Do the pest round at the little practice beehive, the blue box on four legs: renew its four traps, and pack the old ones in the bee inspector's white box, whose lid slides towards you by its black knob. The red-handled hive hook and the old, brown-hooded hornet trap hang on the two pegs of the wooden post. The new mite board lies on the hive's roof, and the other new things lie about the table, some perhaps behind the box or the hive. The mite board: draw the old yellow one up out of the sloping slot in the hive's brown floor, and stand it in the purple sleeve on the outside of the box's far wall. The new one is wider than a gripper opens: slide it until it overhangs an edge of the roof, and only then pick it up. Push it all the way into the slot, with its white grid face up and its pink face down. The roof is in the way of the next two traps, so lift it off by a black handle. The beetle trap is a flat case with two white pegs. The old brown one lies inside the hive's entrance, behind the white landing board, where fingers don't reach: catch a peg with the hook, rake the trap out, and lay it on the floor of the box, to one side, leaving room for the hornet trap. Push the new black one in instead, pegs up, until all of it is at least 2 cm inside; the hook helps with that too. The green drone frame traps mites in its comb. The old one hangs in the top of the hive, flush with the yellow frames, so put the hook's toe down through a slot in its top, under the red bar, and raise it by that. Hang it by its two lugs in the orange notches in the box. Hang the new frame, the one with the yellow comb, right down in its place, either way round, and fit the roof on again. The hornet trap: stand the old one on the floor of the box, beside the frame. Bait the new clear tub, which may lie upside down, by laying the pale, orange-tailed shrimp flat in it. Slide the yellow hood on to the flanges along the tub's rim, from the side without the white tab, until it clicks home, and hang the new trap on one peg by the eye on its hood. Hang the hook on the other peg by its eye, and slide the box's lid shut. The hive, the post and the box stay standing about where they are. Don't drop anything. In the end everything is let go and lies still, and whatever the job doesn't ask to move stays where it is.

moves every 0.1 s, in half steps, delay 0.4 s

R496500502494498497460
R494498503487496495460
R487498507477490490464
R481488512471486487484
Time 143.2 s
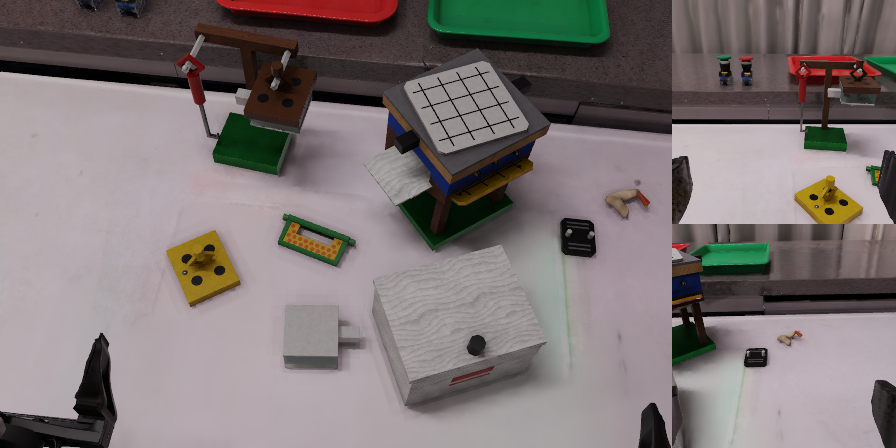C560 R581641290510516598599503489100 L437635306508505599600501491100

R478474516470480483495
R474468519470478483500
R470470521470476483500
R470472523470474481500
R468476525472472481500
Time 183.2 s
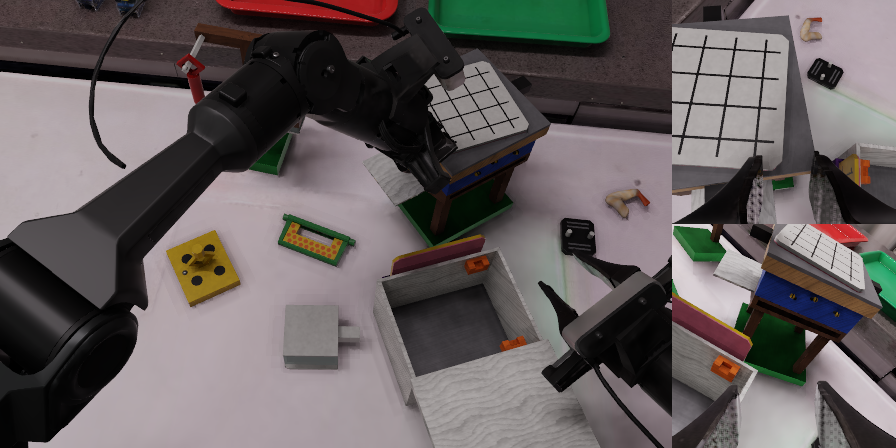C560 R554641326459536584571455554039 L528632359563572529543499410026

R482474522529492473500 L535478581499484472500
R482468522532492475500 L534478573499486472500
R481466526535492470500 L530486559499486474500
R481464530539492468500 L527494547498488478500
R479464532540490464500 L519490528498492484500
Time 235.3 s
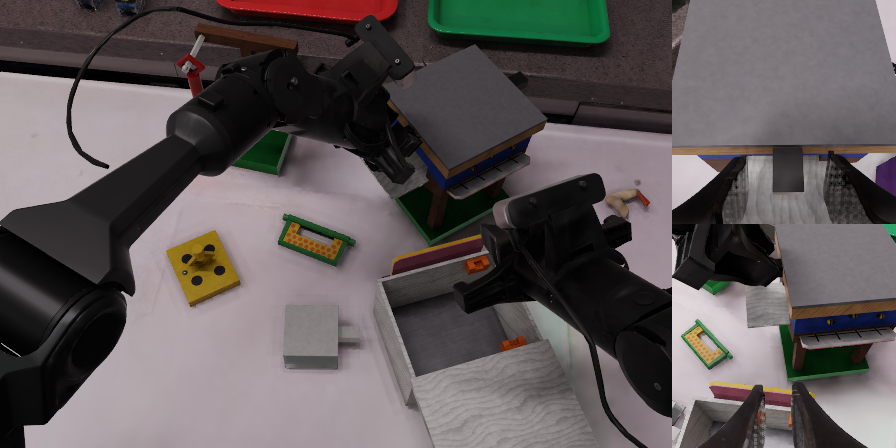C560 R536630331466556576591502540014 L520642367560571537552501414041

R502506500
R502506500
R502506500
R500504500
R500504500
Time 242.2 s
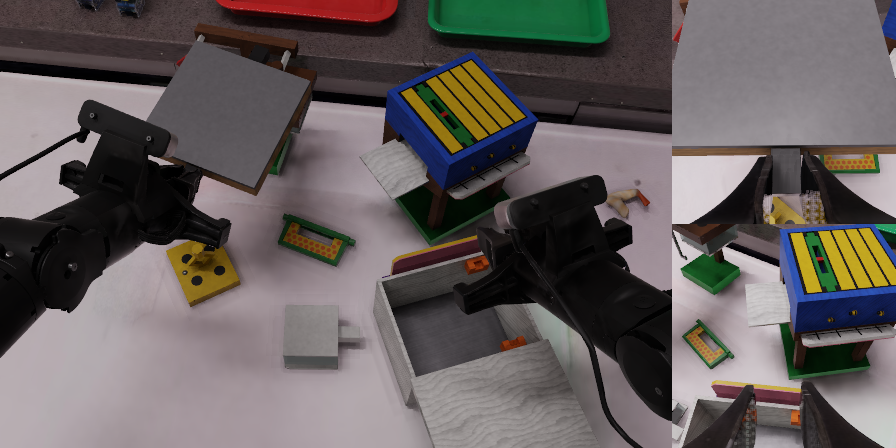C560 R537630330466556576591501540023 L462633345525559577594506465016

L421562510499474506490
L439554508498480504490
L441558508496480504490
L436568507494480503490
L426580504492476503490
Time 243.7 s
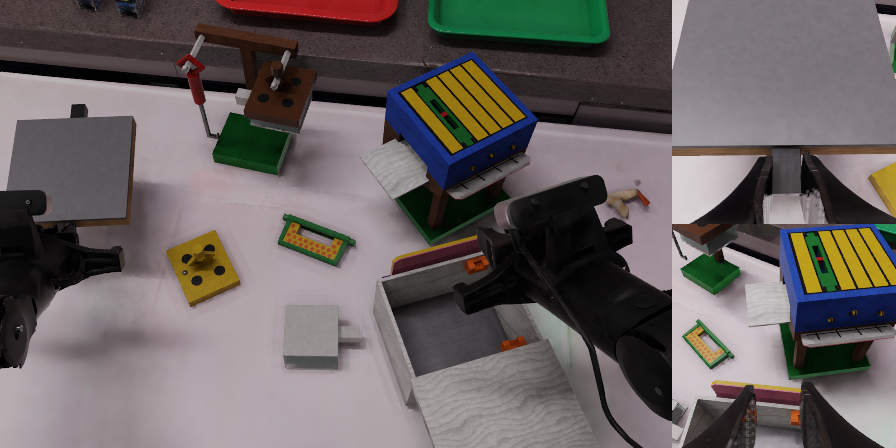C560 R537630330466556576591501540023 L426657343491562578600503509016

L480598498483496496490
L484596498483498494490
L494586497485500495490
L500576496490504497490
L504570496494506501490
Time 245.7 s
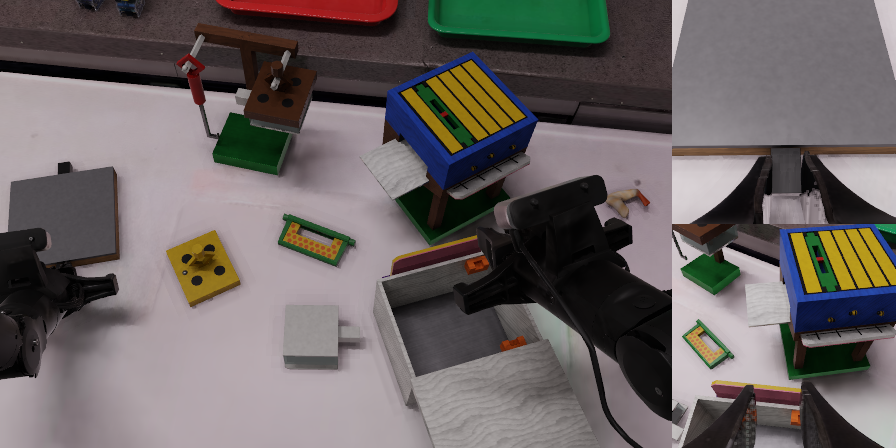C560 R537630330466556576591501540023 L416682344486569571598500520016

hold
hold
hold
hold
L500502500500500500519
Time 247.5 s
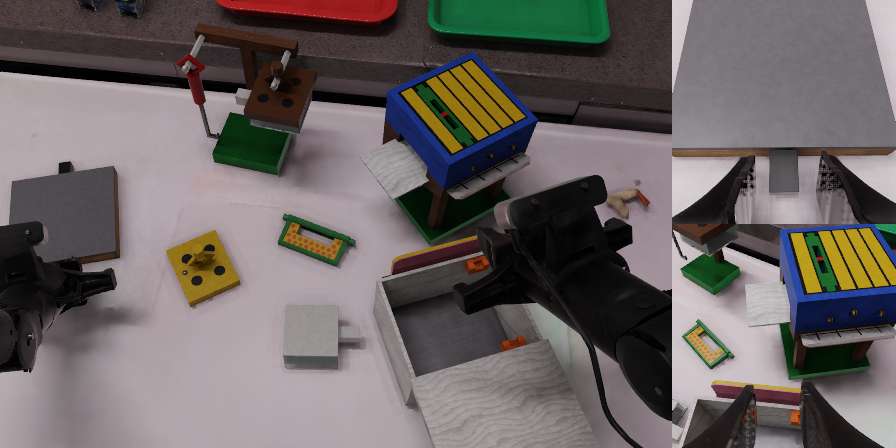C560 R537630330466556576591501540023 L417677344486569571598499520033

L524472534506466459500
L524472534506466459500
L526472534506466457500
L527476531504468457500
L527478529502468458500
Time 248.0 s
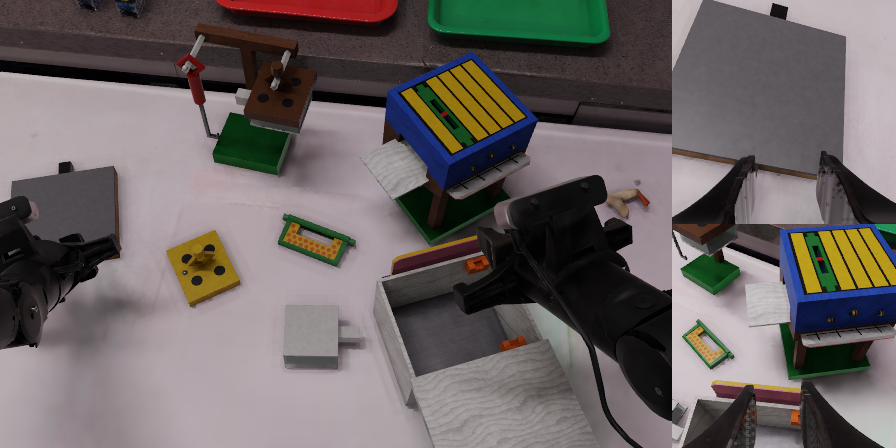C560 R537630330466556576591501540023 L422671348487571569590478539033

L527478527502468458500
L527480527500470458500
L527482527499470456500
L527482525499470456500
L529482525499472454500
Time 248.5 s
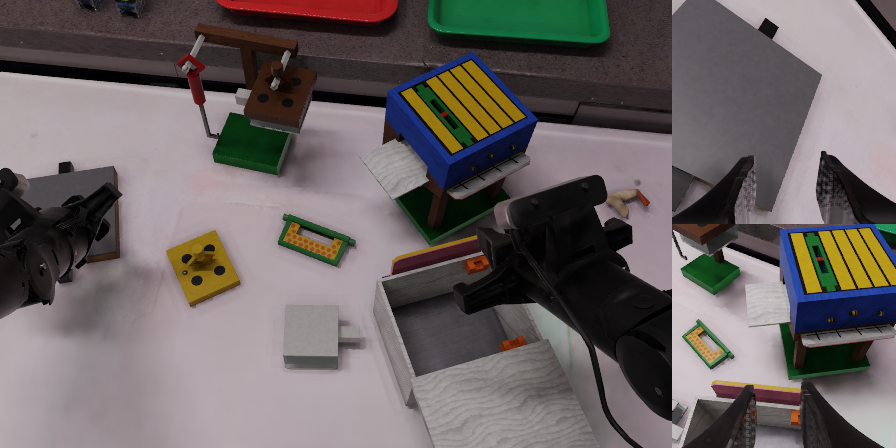C560 R537630330466556576591501540023 L427666355491571569570455556033

L529482525497472454500
L531482525497472454500
L533480523497474454500
L533480523497474452500
L533480523495474452500
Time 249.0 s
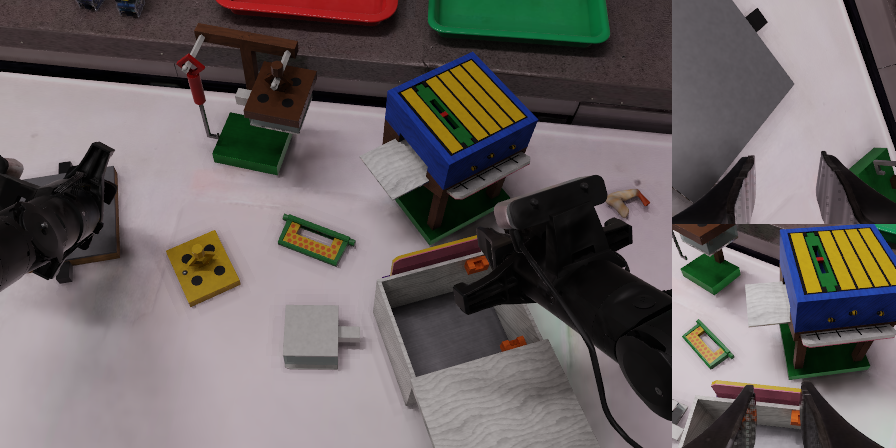C560 R537630330466556576591501540023 L431662361496573569542439567033

L533480523495474452500
L532482521495474452500
L532482521495476452500
L534480521495476450500
L534478521493478448500
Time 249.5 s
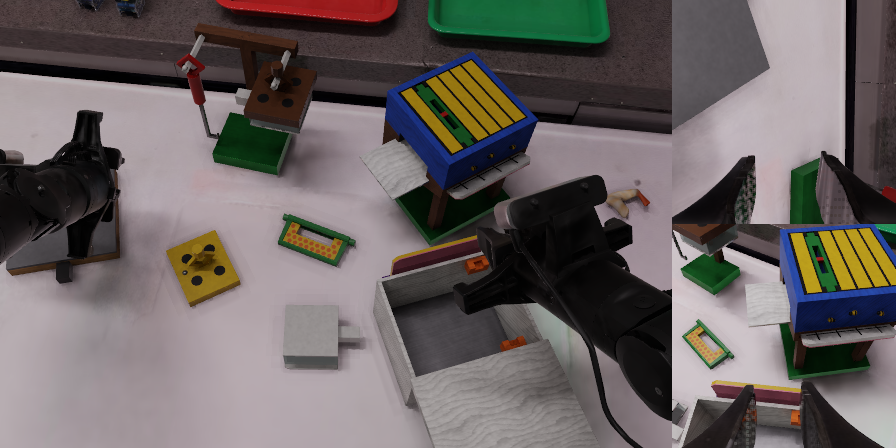C560 R537630330466556576591501540023 L436658367504573568510432573033

L534478521493478448500
L536478520493478448500
L534478521493478448500
L532476521492478446500
L534474519490480447500
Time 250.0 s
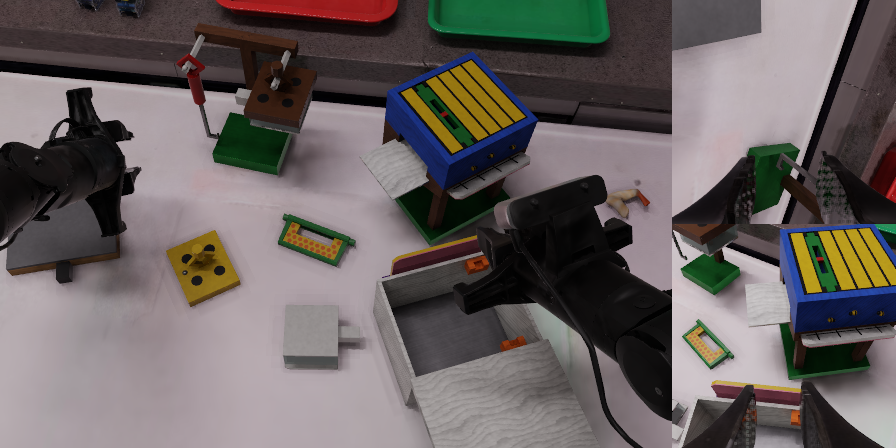C560 R537630330466556576591501540023 L440656372513572568478436573033

L536472518490480445500
L538470518490482443500
L540470518490484443500
L540468518490484443500
L542466518490486443500
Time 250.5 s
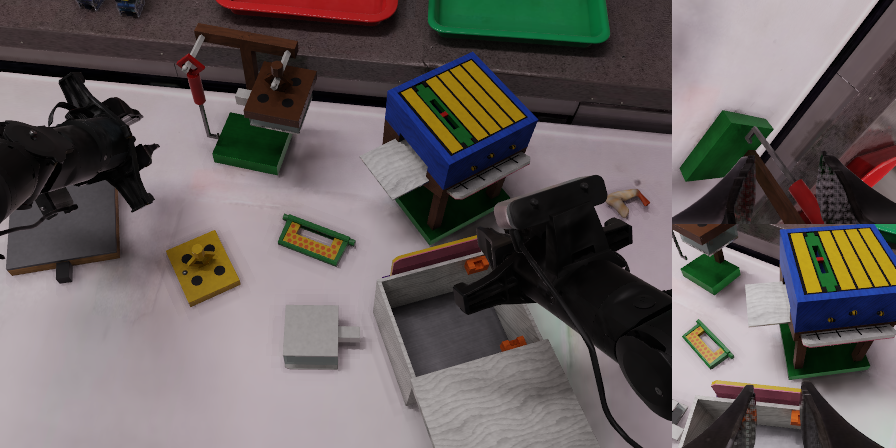C560 R537630330466556576591501540023 L444654378522570568449449569033

L542466514490488445500
L539466508493492454500
L539466504494496458500
L537466504494498460500
L539464504494498458500
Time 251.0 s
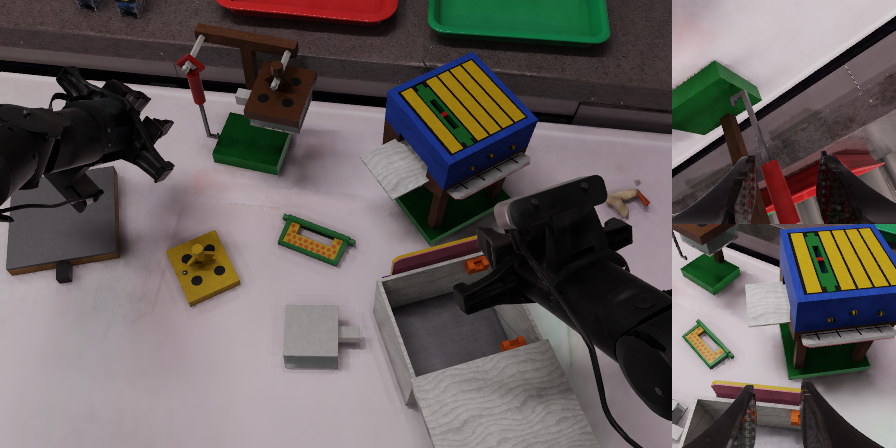C560 R537630330466556576591501540023 L447652384531566568427470562033

L536464502496498462500
L536462500496500462500
L536462502496500462500
L536462498497502468500
L532464495499504474500
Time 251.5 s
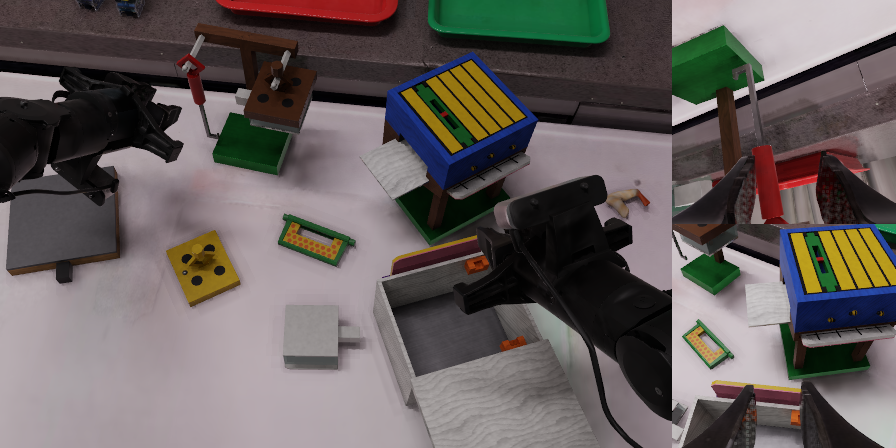C560 R537630330466556576591501540023 L449651386537563568419485557033

L531464491500506478500
L531464491502508480500
L531466491502508482500
L529466491502508482500
L527470489501508486500
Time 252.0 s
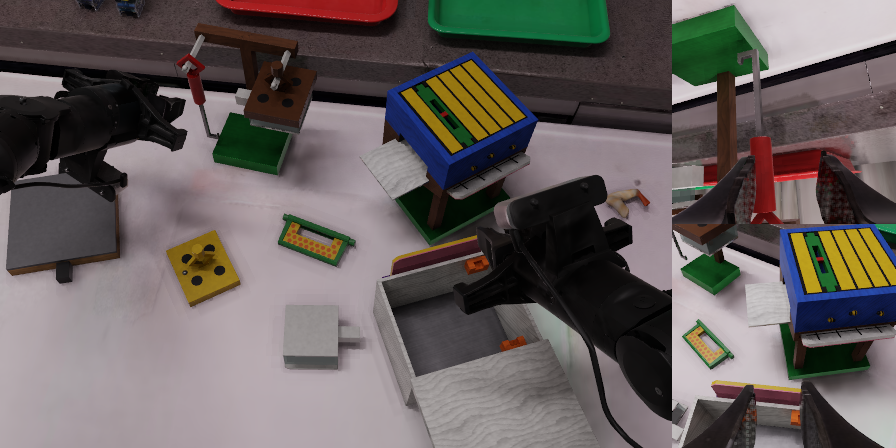C560 R537630330466556576591501540023 L450651388539561569416493554033

L521474492501508490500
L514478495501506494500
L508486495
L502494498
hold
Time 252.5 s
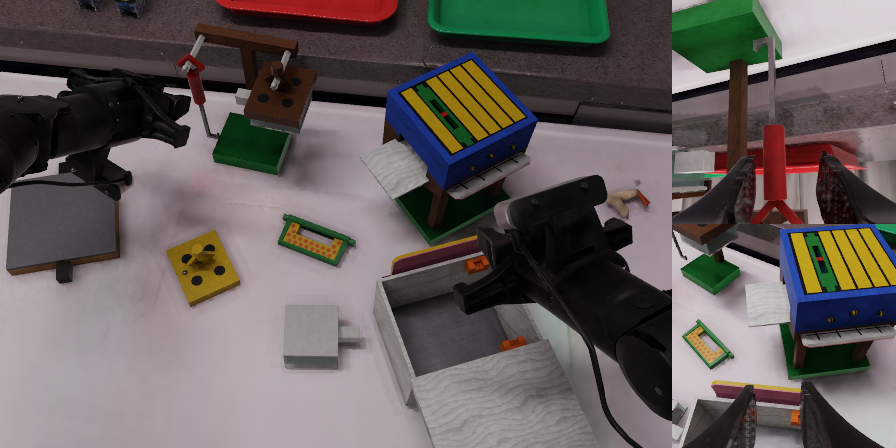C560 R537630330466556576591501540023 L453648387545559568417499556033

hold
hold
L507510509
L516518518500504500500
L514518519
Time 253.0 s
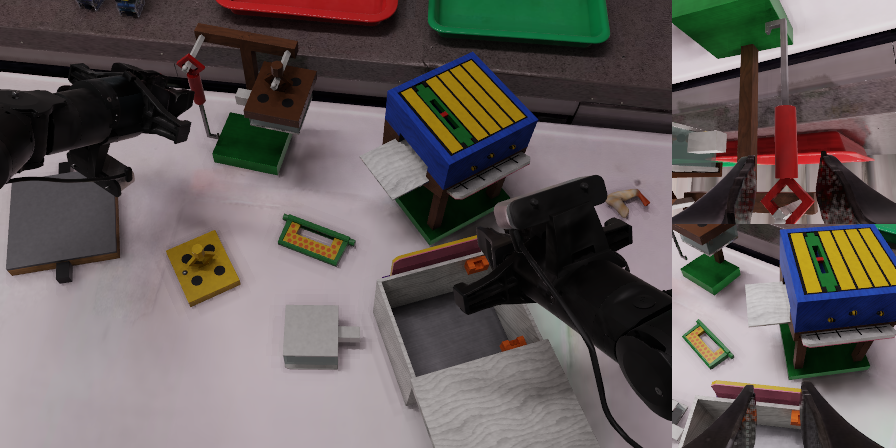C560 R537630330466556576591501540023 L454646387546557567418500557033

L516526518
L518524518
L518522518500504500500
L516522518
L514520517
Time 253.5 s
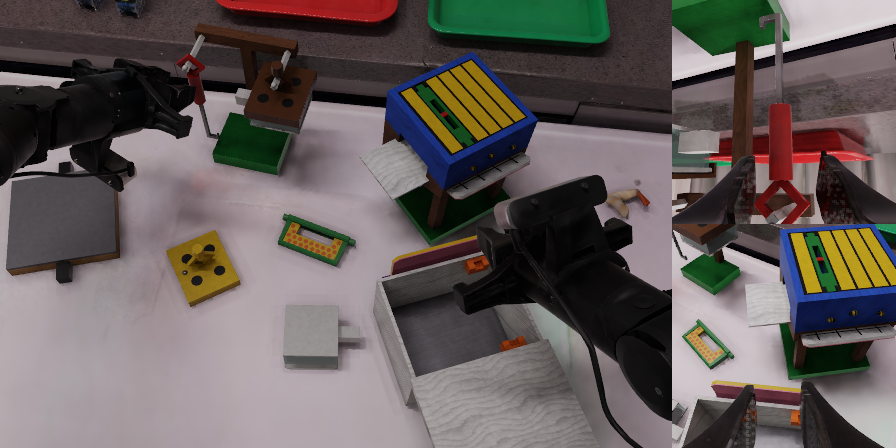C560 R537630330466556576591501540023 L454647389547557567418500557033

L514520515
L514518515
L509516513
L507512509
L505510508
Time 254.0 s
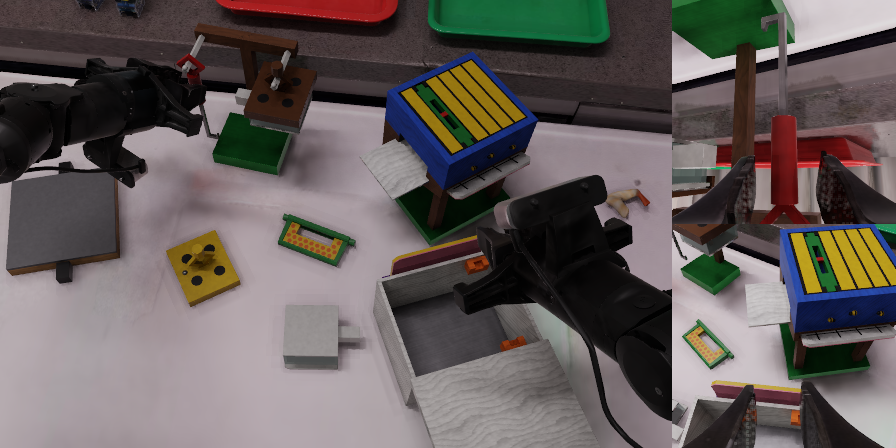C560 R537630330466556576591501540023 L457650392548557566419501559033

L503508506
L502508504
L502508504
L502508504
L502506502
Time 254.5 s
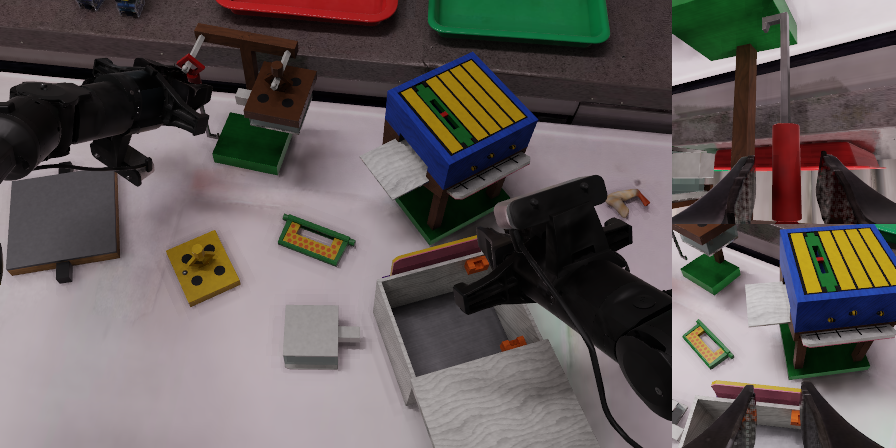C560 R537630330466556576591501540023 L458651393549557566419501559033

L502502502
hold
hold
hold
L500500500500500500466
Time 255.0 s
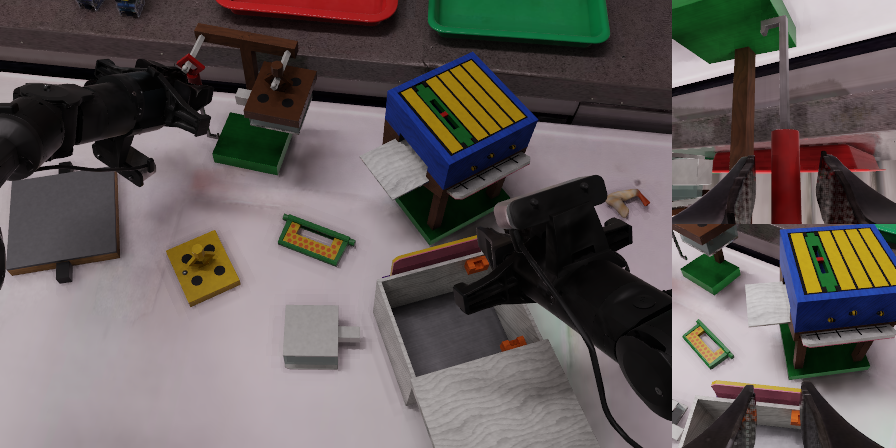C560 R537630330466556576591501540023 L458652394548557567419500558033

L500500500500500500466
L500500500500500500481
L500500500500500500487
L500500500500500500487
L500500500500500500487
L500494500
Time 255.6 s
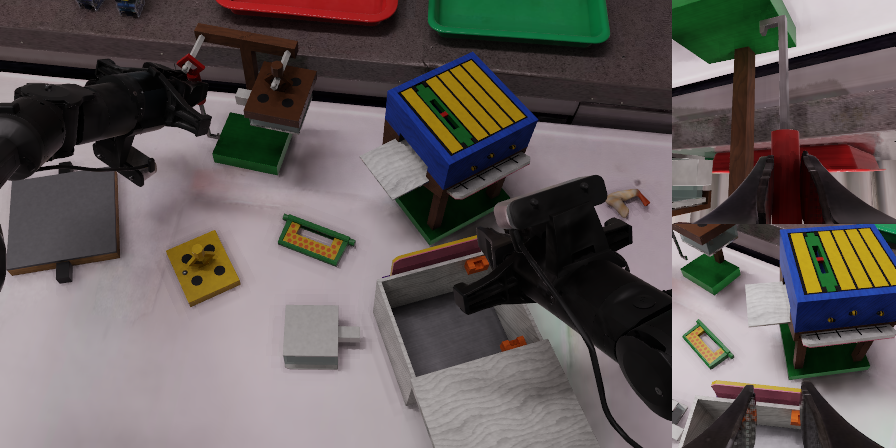C560 R537630330466556576591501540023 L458652394548557567419500558014

L500490500
L500484500
L500482498
L500484498
L502486496
L502486496
L502486496
L502486496
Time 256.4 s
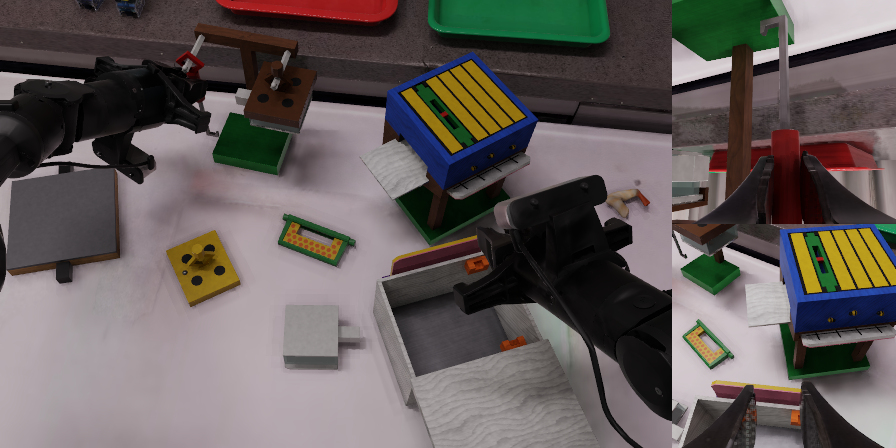C560 R537630330466556576591501540023 L458651394548558567419500558014

L502486496
L502488498
L502492498
L500496500
hold
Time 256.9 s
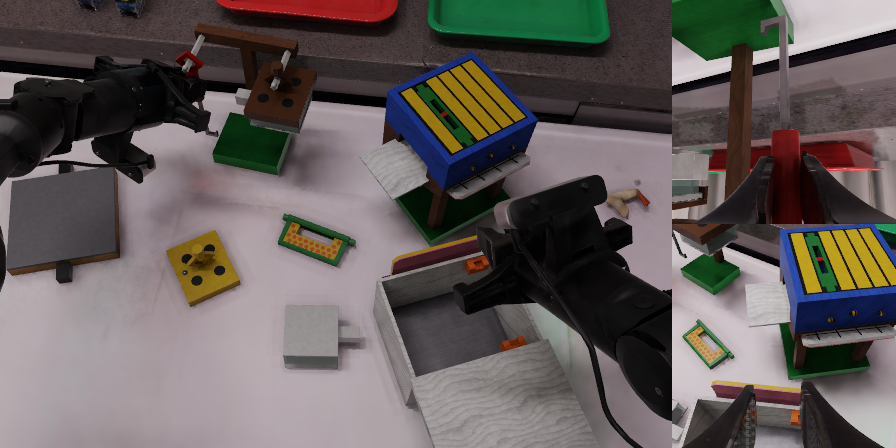C560 R537630330466556576591501540023 L458651394548558567419500558014

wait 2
L499500494
L501502490502496500490
L498504478
L497510470
L494510464498500500490
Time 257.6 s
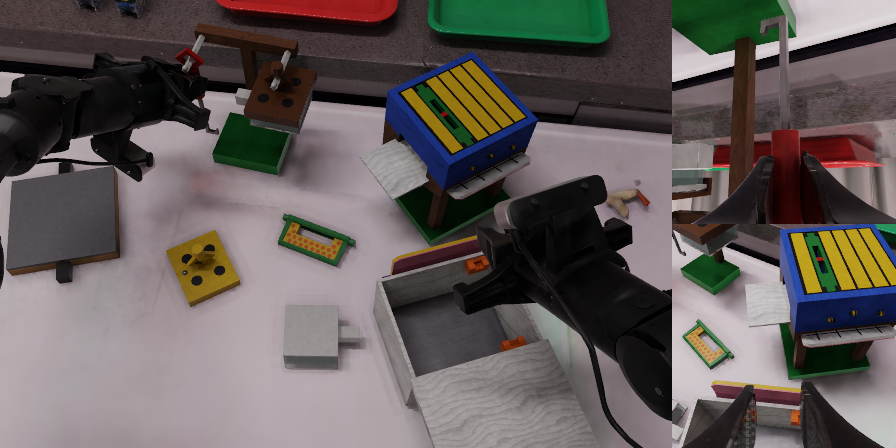C560 R537630330466556576591501540023 L458650394548557567419500558014

L494510462
L493512452
L494514440
L500508444503510506490
L509500453507516513490
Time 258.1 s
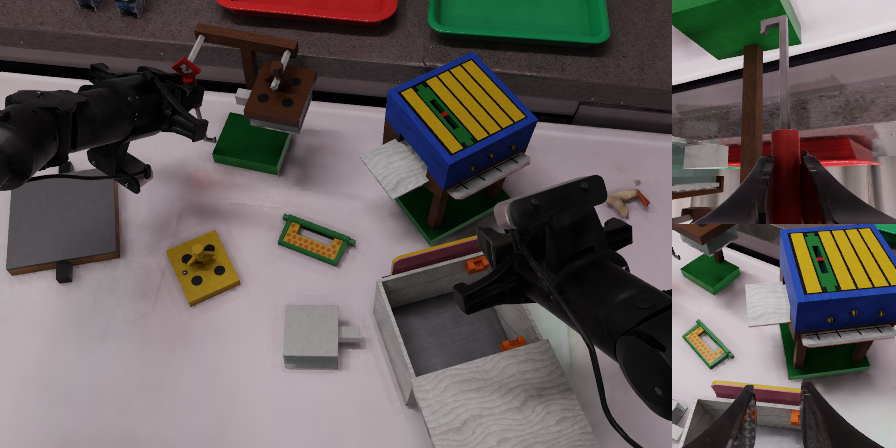C560 R537630330466556576591501540023 L458649389547557567418500557014

L520492464512524523490
L527492467513528529490
L529496469515532533490
L529500469516532535490
L525502469516532537490
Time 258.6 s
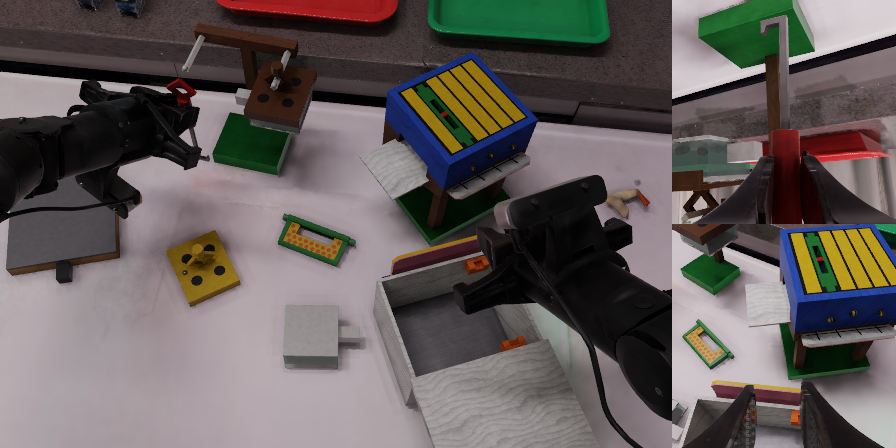C560 R537630330466556576591501540023 L458646380548556568422492562014

L523504471516532539490
L519506474516530539490
L518506476518530538490
L516506478518530540490
L514508480518528540490
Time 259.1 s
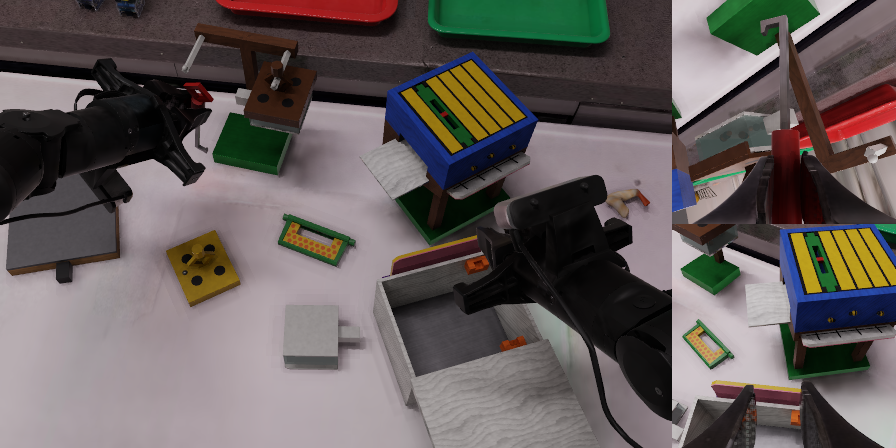C560 R537630330466556576591501540023 L464640375550557565441467574014

L512510483518528540490
L510508485520528540490
L511506487522528540490
L509506489522528540490
L509506489522526540490
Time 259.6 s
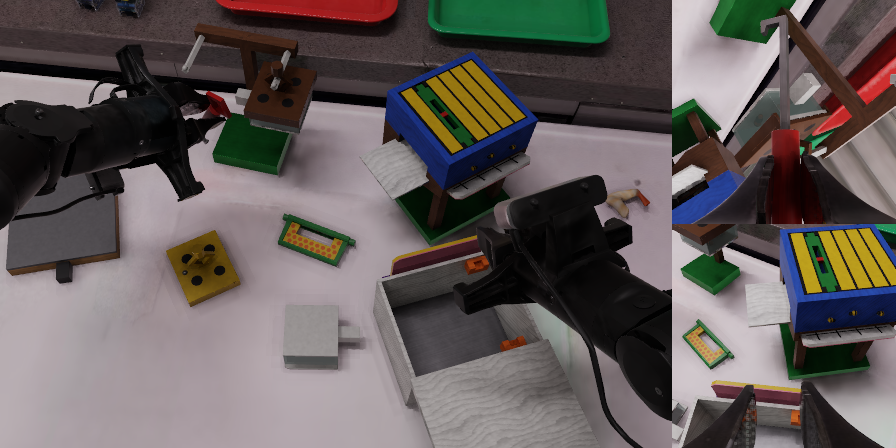C560 R537630330466556576591501540023 L469637370550560562468446578014

L507508491522526540490
L505508493524526542490
L506508497524526542490
L504508498524526542490
L504506500526524542490
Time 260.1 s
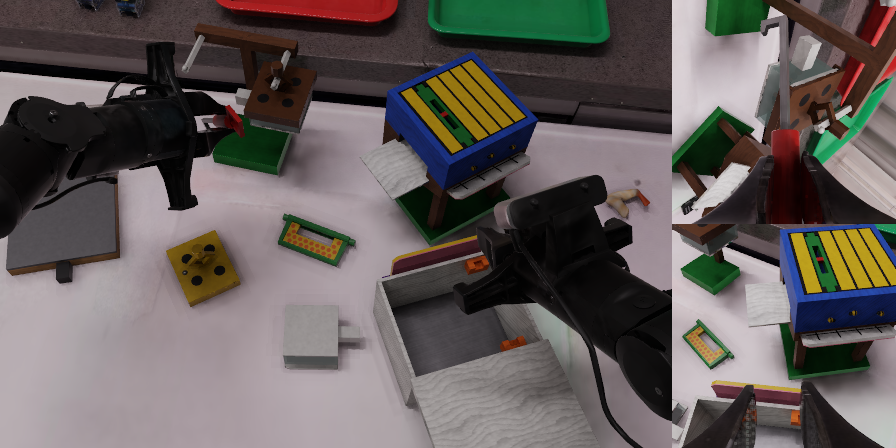C560 R537630330466556576591501540023 L473634365550562560498431572014

L504504502526526542490
L505504506528526541490
L505506506528526541490
L505504508528526541490
L505504508530526541490
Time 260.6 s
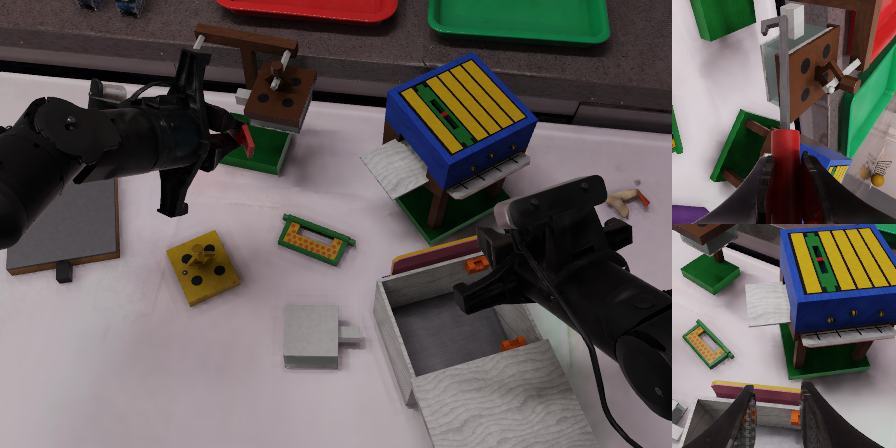C560 R537630330466556576591501540023 L476633361549565559530425559014

L507504509530526541490
L507506509530528539490
L507506509530528539490
L507506511530530539490
L509508511530530539490
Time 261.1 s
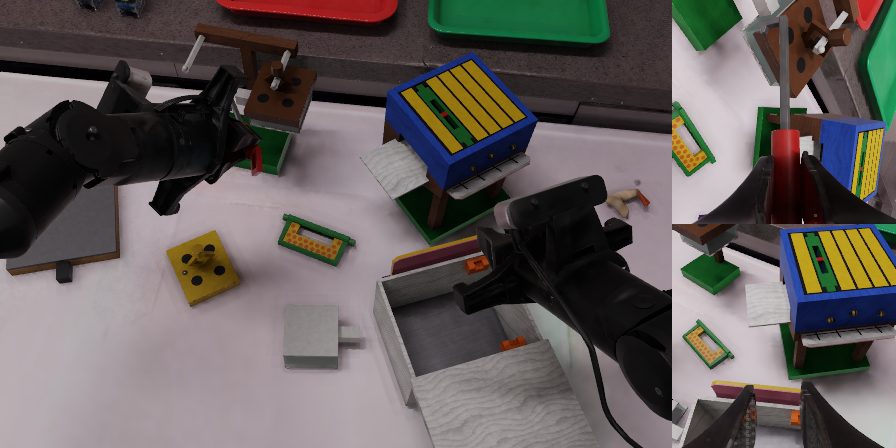C560 R537630330466556576591501540023 L480632357547567557558428538014

L511510511530530539490
L511510511530530539490
L511510511530530539490
L513512513530532539490
L514512515530532539490
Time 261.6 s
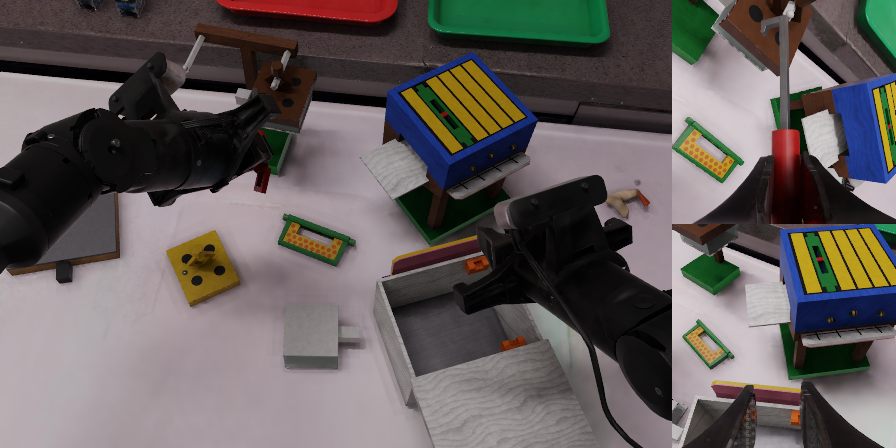C560 R537630330466556576591501540023 L483633353545570555578439513014

L516512514532534539490
L516516514530534539490
L518518514530534539490
L518520516530534537490
L520522516528536537490
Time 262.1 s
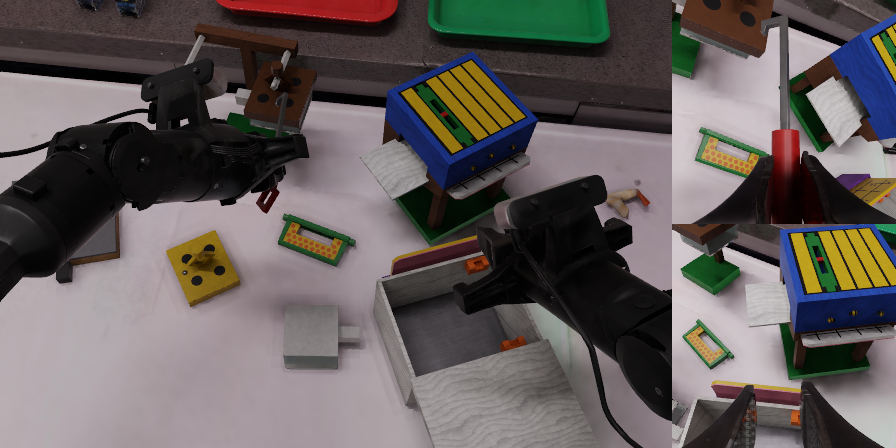C560 R537630330466556576591501540023 L486634350542573554590458487014

L520526518528538537490
L522530518528538537490
L524532520528538537490
L524532520528538537490
L524532522528538537490
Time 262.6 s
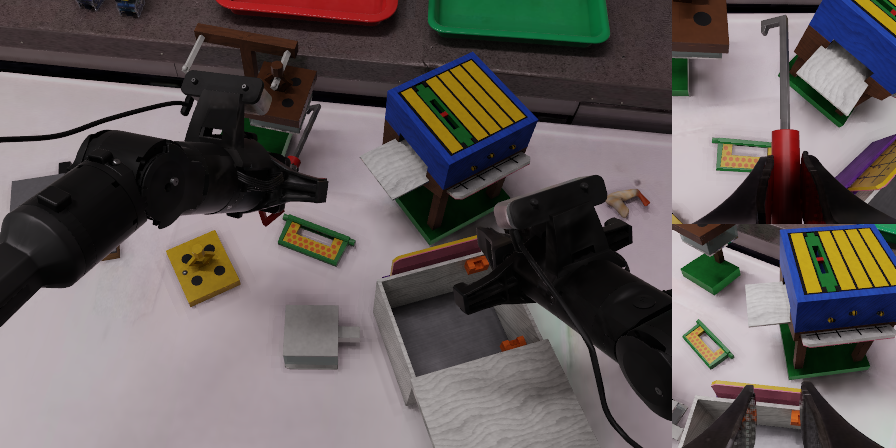C560 R537630330466556576591501540023 L489636347540575553590481460014

L527532523528540537490
L529532525528540537490
L529534525526542538490
L531536525526542536490
L531538525526542536490
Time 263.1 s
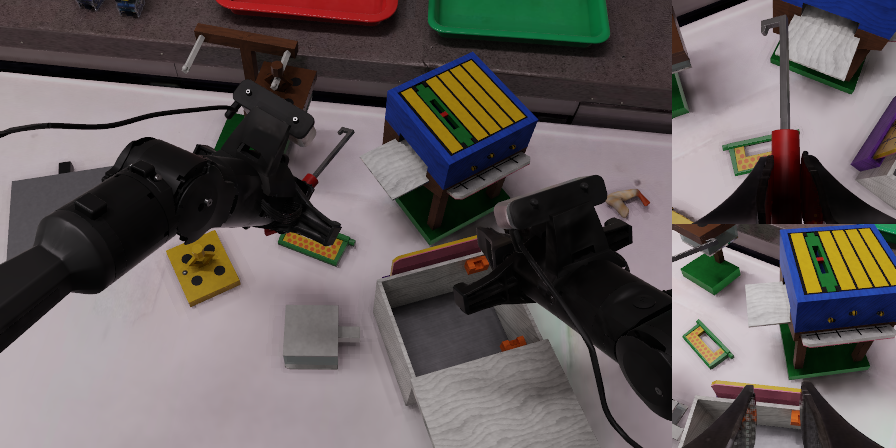C560 R537630330466556576591501540023 L493641346536578551579505438014

L533536529523536530490
L534534535521530524490
L532530535518524516490
L525522532515518510490
L525518530515512507490
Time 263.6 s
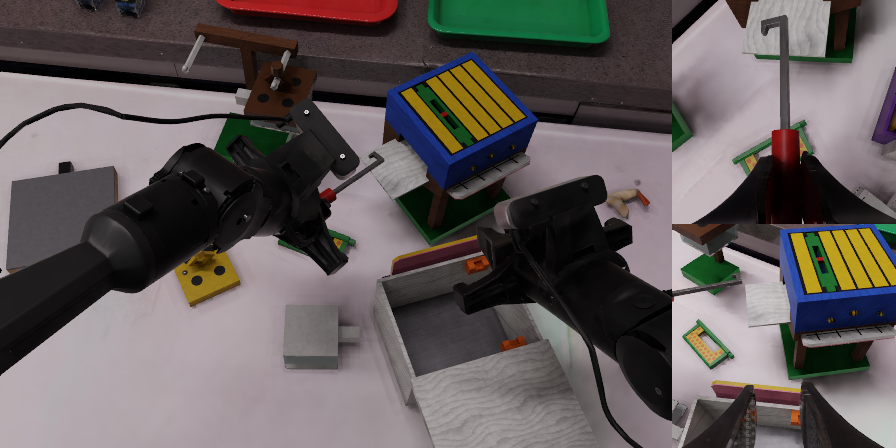C560 R537630330466556576591501540023 L497646346531581550558525423014

L527516529515510505490
L527518529512510503490
L529518529510508501490
L529518529510508501490
L527514525512508501490
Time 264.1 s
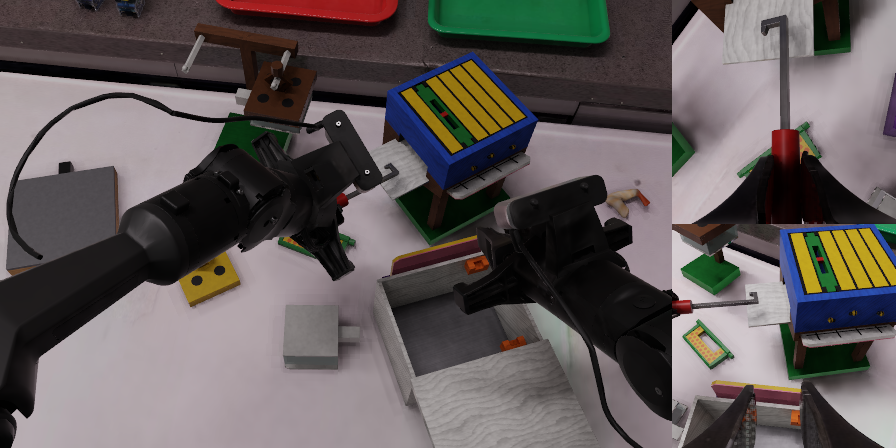C560 R537630330466556576591501540023 L499650348529582550550531419014

L520512522512506501490
L516508522512506501490
L516506522512508499490
L516506522512508499490
L514506521512508501490
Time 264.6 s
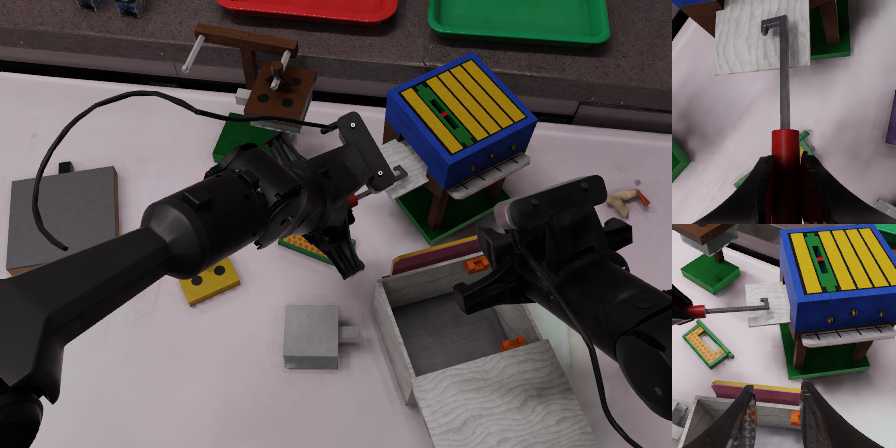C560 R537630330466556576591501540023 L502652349528583549550531419014

L512504519510506499490
L511500513508506499490
L509496507506504499490
L504496504
L502496502
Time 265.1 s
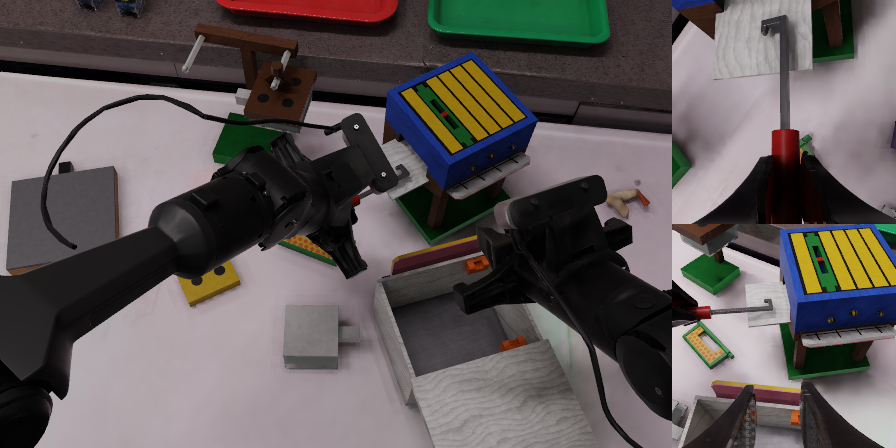C560 R537630330466556576591501540023 L502653351528581551549533419014

hold
hold
hold
hold
L504502502
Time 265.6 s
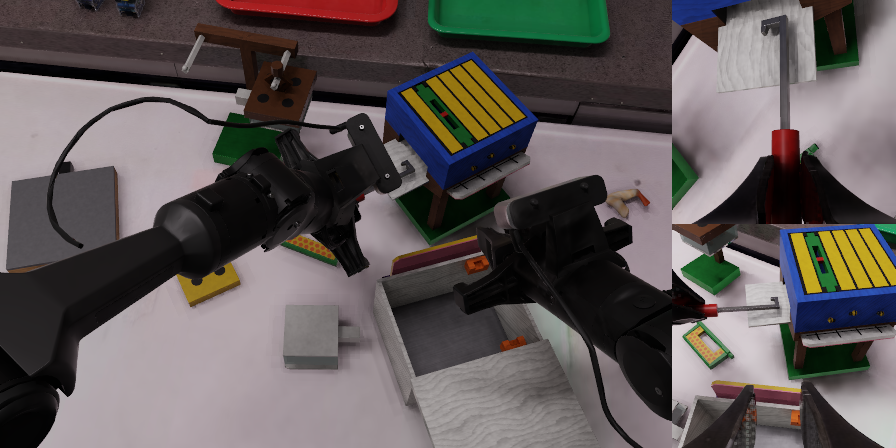C560 R537630330466556576591501540023 L504653352530580552547536419014

L510502503500498498490
L519502506
L523500510
L527498511
L527496511500498498490
L527496511
L528496513
L528494515
L528492517
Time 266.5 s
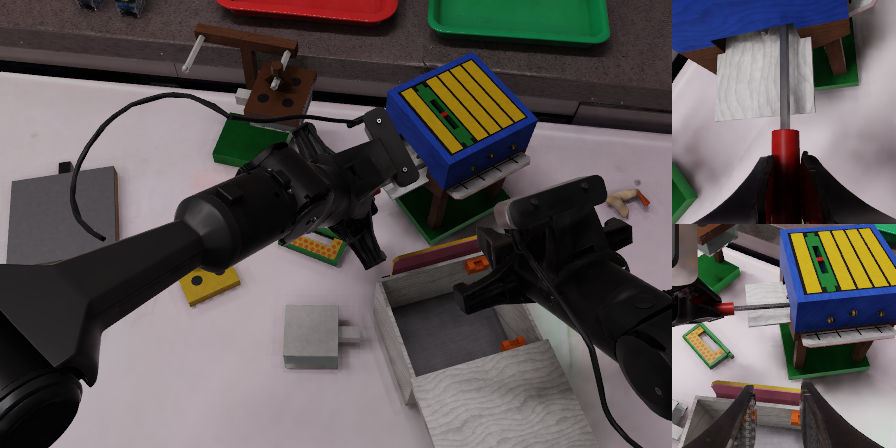C560 R537630330466556576591501540023 L509652354531579553547536419014

L528490517
L528488515500498498490
L512490517
L498490518
L486492522
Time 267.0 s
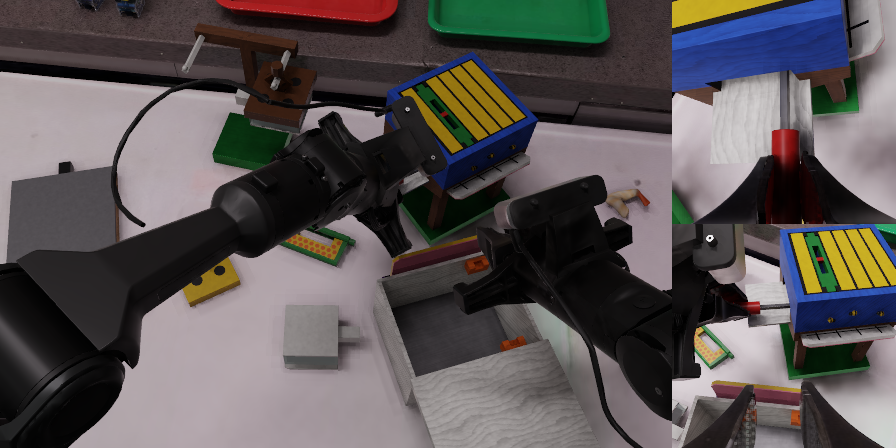C560 R537630330466556576591501540023 L516652358531579553547536419014

L482492522
L475494513
L474496499
L472498487
L468496481
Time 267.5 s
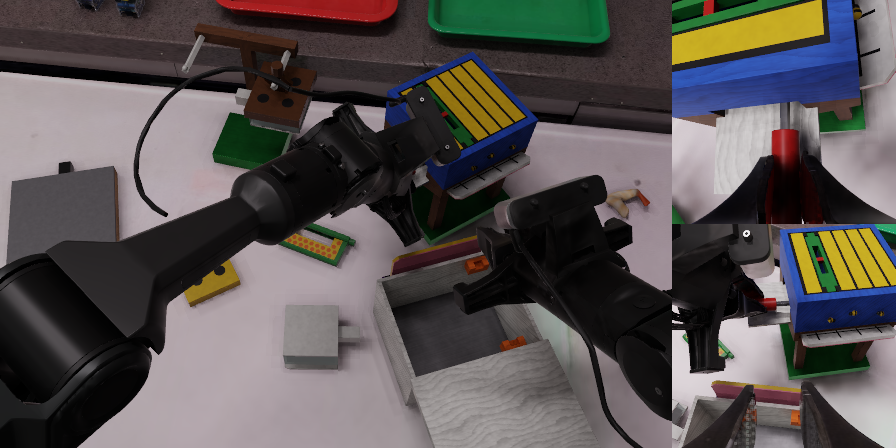C560 R537630330466556576591501540023 L517653361531579553547536419014

L459498476
L451500473
L447502471498496500490
L447504471
L460504478
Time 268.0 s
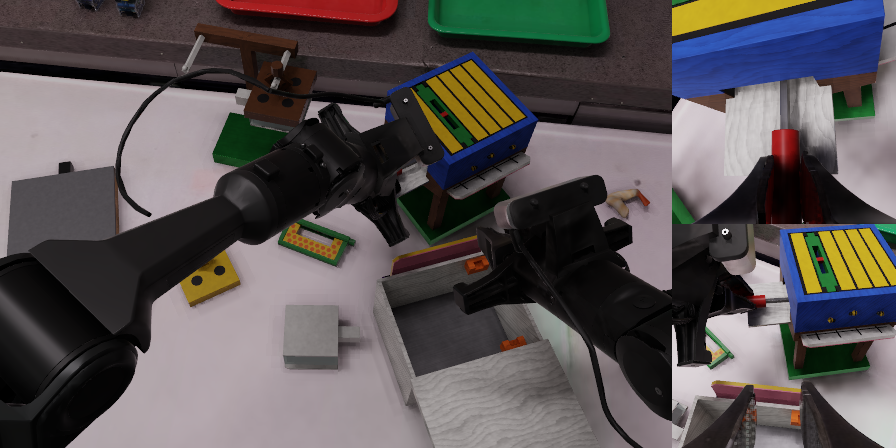C560 R537630330466556576591501540023 L513654360531579553546536419014

L462504480
L464504482
L464504480
L470504483
L472504485
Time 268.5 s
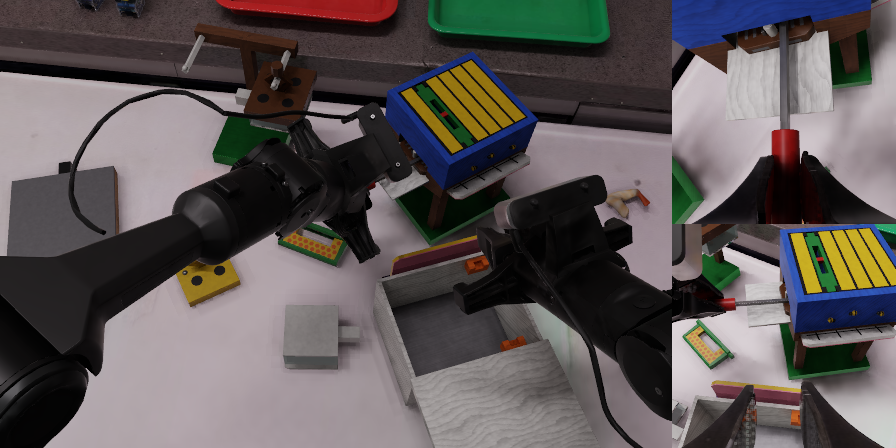C560 R537630330466556576591501540023 L506654356531578554547537420014

L474504487
L474504487
L474504487
L472504485
L477504488
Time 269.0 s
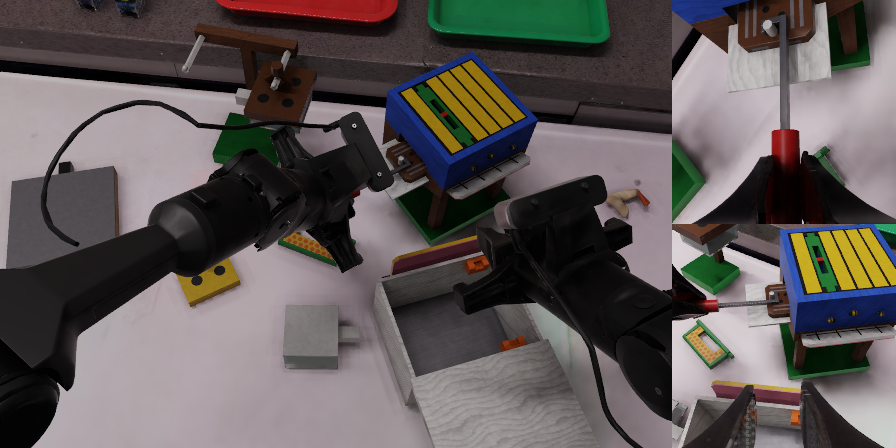C560 R537630330466556576591501540023 L502654353531578554547537420014

L483504492
L489504495
L491504495
L489504495
L491502495
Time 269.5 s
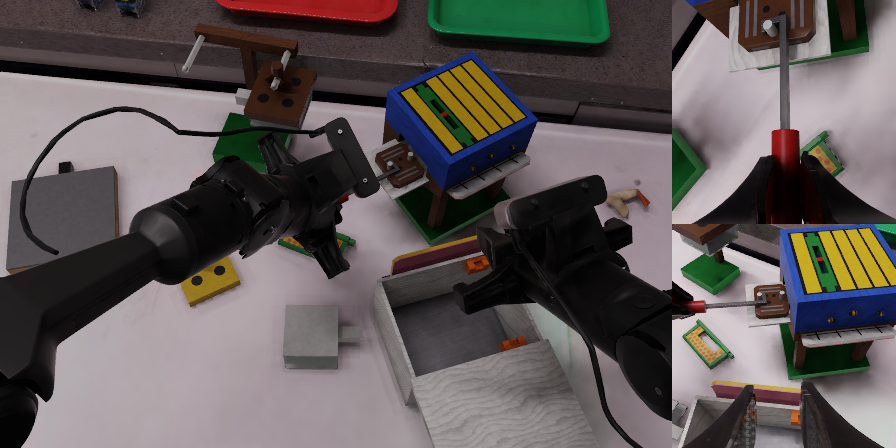C560 R537630330466556576591501540023 L499654352531579554546537419014

L494502497
L498502498
hold
hold
L502498502
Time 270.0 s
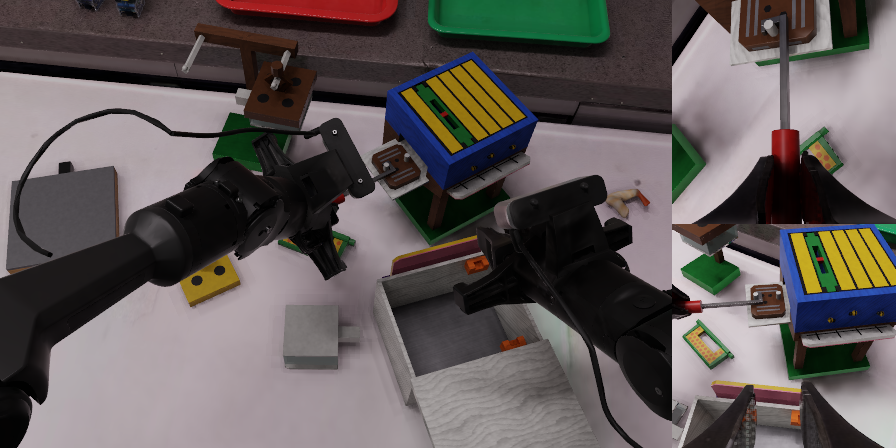C560 R537630331466556576591501540023 L498654351531579553548536420014

L506492503
R493506509492500499500 L506476503
R486510518486502499500 L504462504
R471518535476508498500 L489454511
R461526546466514498500 L474448519
R457528553463520496500 L453450531
R461528554465524494500 L440454538
